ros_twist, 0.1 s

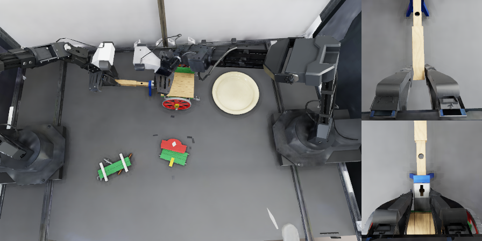R 222 40 70, 5 45 -89, 99 -11 0, 22. L 236 176 76, -7 -54 -84, -99 10 1, 16. Camera -162 -30 810, 31 -1 -95, -6 -100 -1

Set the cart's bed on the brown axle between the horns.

right_twist: {linear: {x: 0.000, y: 0.000, z: 0.000}, angular: {x: 0.00, y: 0.00, z: 0.00}}
right_gripper: {position: 0.000}
left_twist: {linear: {x: 0.003, y: -0.018, z: -0.003}, angular: {x: 0.00, y: 0.00, z: 0.00}}
left_gripper: {position: 0.000}
